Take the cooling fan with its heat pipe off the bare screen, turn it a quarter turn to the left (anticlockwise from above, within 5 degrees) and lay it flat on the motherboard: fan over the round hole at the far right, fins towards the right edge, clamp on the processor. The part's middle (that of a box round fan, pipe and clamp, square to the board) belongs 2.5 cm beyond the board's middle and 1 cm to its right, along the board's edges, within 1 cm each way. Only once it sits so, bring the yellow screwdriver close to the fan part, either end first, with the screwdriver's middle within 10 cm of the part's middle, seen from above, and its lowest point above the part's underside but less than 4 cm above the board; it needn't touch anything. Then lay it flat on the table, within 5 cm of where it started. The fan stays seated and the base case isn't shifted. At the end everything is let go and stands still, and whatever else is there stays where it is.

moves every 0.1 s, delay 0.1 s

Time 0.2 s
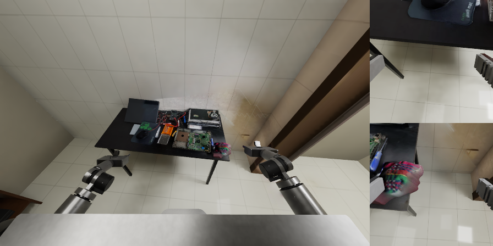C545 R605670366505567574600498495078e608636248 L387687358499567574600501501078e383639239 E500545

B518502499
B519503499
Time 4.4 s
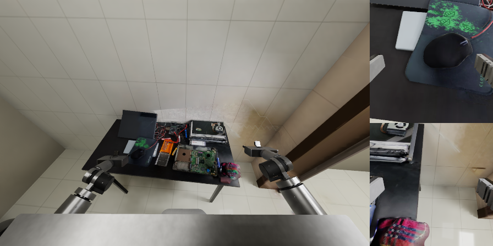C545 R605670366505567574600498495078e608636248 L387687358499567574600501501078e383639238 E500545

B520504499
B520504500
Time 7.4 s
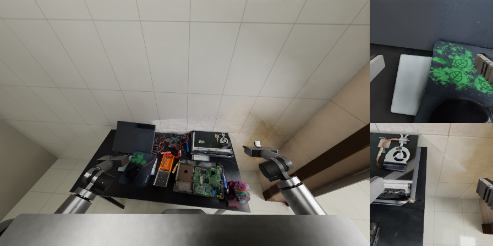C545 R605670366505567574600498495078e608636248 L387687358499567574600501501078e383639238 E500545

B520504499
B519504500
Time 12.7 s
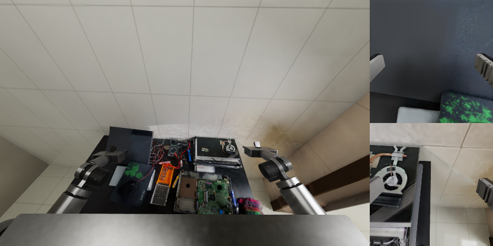C545 R605671365505567574600497496078e608636248 L387674358499567574600501501078e381639240 E500545

R500504500e501505500 Le500505501
R500503500e500504500 Le499504501
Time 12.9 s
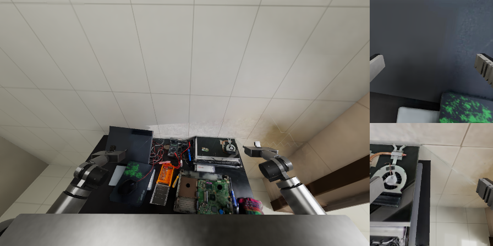C545 R605670365505567574600497495078e608636248 L387674358499567574600501501078e381639240 E500545

R500502500e500505500 Le499505501
R500503500e501506501 Le500506501
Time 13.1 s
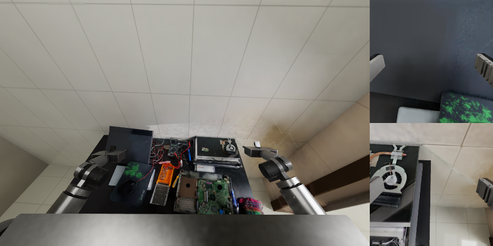C545 R605670365505567574600497496078e608636248 L387673358499567574600501501078e381638240 E500545

R500504500e500504500 Le500504501
R500502500e500503500 Le499503501
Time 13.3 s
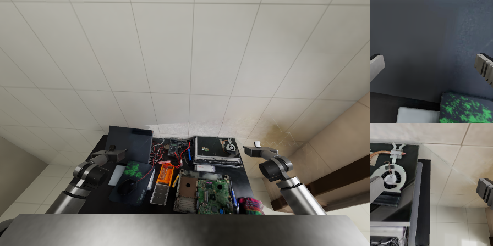C545 R605670365505567574600497495078e608636248 L387672358499567574600501501078e381638240 E500545

Re500503501 Le499503501
Re500503501 Le500503501
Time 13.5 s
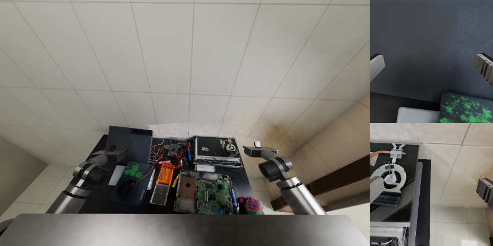C545 R605670365505567574600497496078e608636248 L387673358499567574600501501078e381638240 E500545

Re501503501 Le500503501
Re501503501 Le500503501
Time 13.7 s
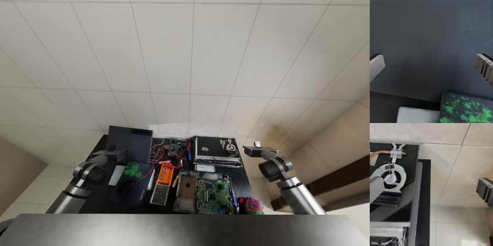C545 R605670365505567574600497496078e607636248 L387672358499567574600501501078e381638241 E500545

Re500503501 Le500503500
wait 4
R496503503499502500500
R492506506497503501500
R483511513493507502500e491494528
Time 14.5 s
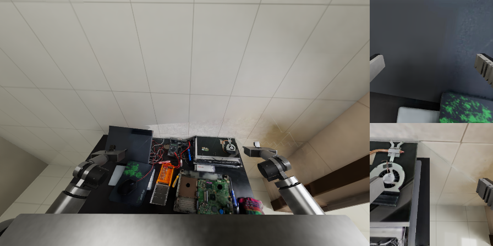C545 R604672366507569572600498493078e606635251 L387672358499567574600501501078e381638241 E500545

R476515519491511503500e482490541
R472516523490512503500
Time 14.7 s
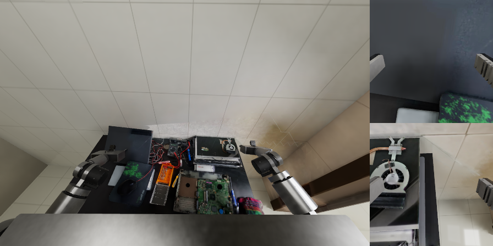C545 R599676370511574566599500484078e602633259 L387672358499567574600501501078e381638241 E500545

R469518524488513503500
R473513521491510502500
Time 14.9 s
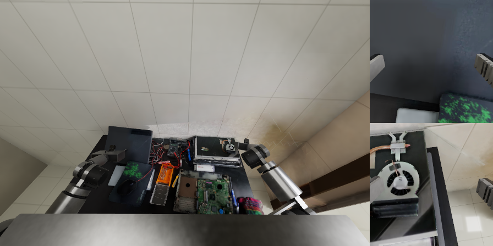C545 R593681375516581557596500473078e595629269 L387672358499567574600501501078e381638240 E500545

R478509517493508502500
R485507511495506502500e492482526
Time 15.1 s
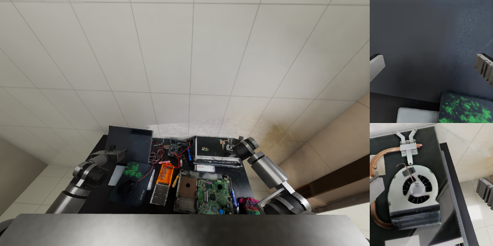C545 R589684378518584551594499467078e590624277 L387672358499567574600501501078e381638241 E500545

R491503507498503501500e500488516
R498502503
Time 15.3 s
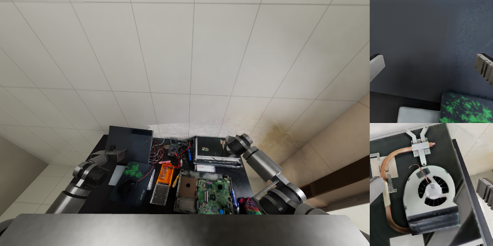C545 R586684380518585550594500465078e589622280 L387672358499567574600501501078e381638241 E500545

hold
hold
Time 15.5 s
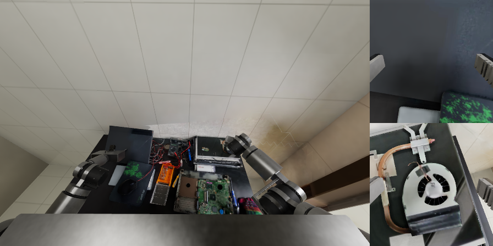C545 R586684380519585549594500465078e589621281 L387672358499567574600501501078e381638241 E500545

hold
R500507500
R500513501
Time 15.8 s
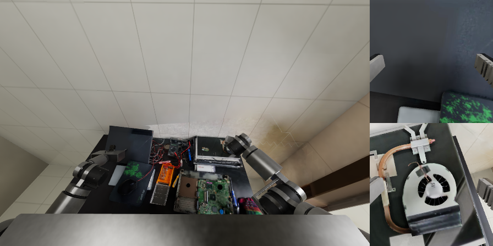C545 R586685380518585549594500465078e589621281 L387672358499567574600501501078e381638241 E500545

R500517501
R500520500
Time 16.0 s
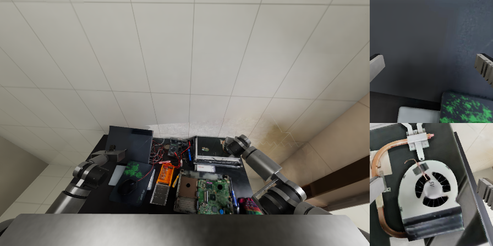C545 R586689380519585549593500464078e589621281 L387672358499567574600501501078e381638241 E500545

R500516500
R500512500
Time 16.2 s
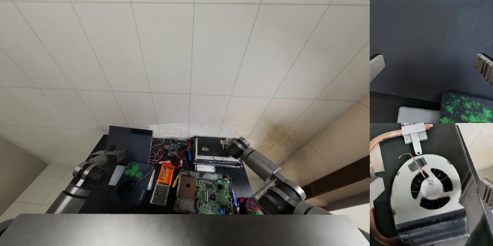C545 R586692380519585549593500464078e588621281 L387672358499567574600501501078e381638241 E500545

R499510500e504497503
R500508500e504497504
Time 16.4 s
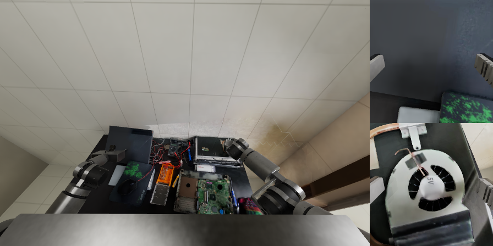C545 R586695380518585549593500465078e588620282 L387672358499567574600501501078e381638241 E500545

R501504500500500500460
R501501500500500500460
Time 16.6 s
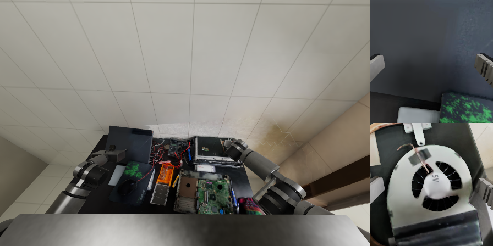C545 R585696380518585549594500465074e589620282 L387672358499567574600501501078e381638241 E500545

R501501500500500500460
R500501500500500500460
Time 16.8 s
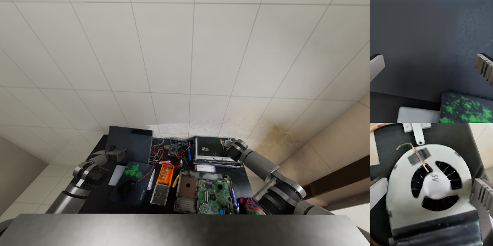C545 R585696381518585550594500465071e589620283 L387672358499567574600501501078e381638241 E500545

R500500500500500500460
hold
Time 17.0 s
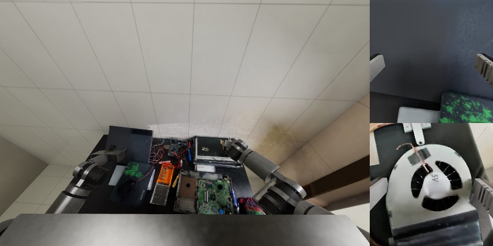C545 R585696381518585550594500465071e589620282 L387672358499567574600501501078e381638241 E500545

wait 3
R500494499
R500488499
R498481494500497500490
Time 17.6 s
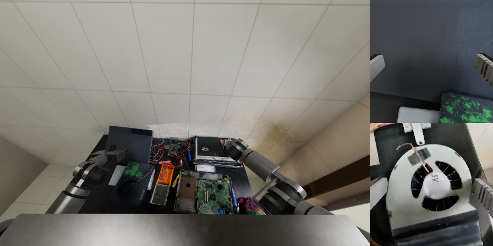C545 R585694381518585550594500465071e590620282 L387672358499567574600501501078e381638241 E500545

R496474489500494500490
R492485479499489500490
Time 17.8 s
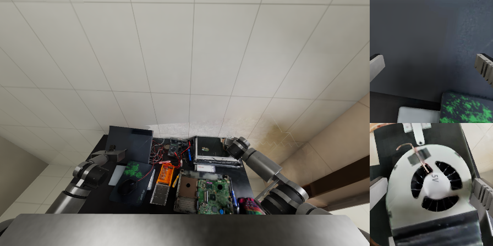C545 R584686379516584551595500470071e592623279 L387672358499567574600501501078e381638241 E500545

R487496473499483500490
R483501464500477500490e529519467
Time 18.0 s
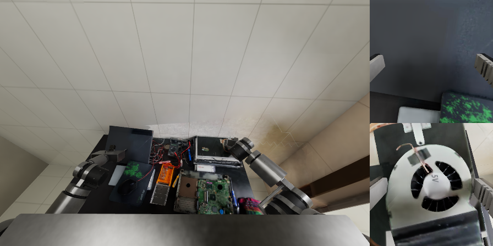C545 R582685375511585552598500479071e595626275 L387672358499567574600501501078e381638241 E500545

R479502458500473500490e534517464
R480504455499472500490
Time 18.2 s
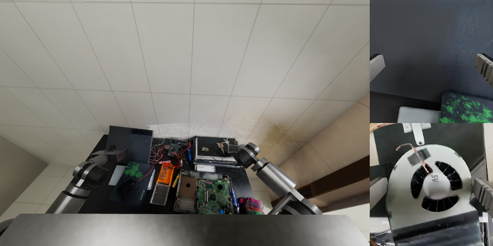C545 R576685364498585553600500504071e603630266 L387672358499567574600501501078e381638241 E500545

R479502455500472501490
R477502454500472501490
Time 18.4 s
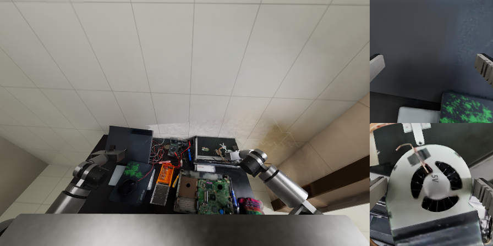C545 R571685355486584552596500527071e609632259 L387672358499567574600501501078e381638241 E500545

R478503454499471500490e543493487
R479502456499472500490e555480502
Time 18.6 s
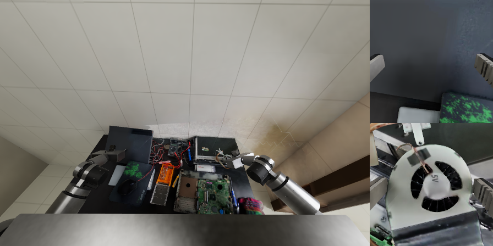C545 R565686344474585546588501548071e618630256 L387672358499567574600501501078e381638241 E500545

R482502457500473499490
R484503462500475499490
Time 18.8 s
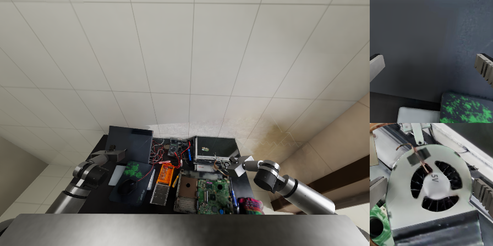C545 R562686337467585542579501561071e627627256 L387672358499567574600501501078e381638241 E500545

R486504467500478500490e538464526
R487506469500479500490
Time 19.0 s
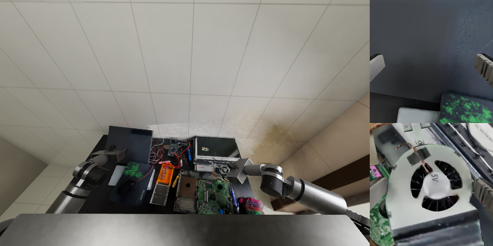C545 R556686327458585533563500578071e637618262 L387672358499567574600501501078e381638241 E500545

R487509470500479499490
R487510473500482500490
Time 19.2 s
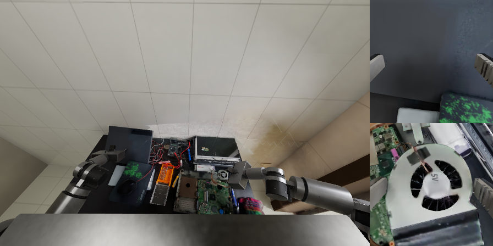C545 R553688320454585526549501587071e641611268 L387672358499567574600501501078e381638240 E500545

R490508478500485500490
R493506486500490500490
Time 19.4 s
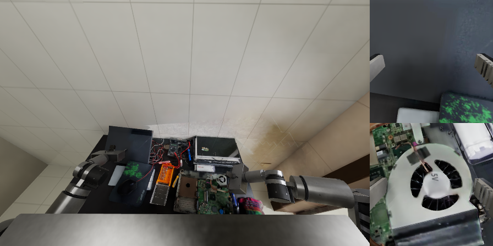C545 R550690314451585520539501592071e642606273 L387672358499567574600501501078e381638240 E500545

R496503493501494500490
R498502496
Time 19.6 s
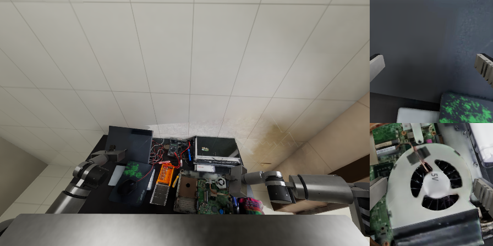C545 R550691313450585518535501594071e642605275 L387672358499567574600501501078e381638241 E500545

Re499497504
Re500497504
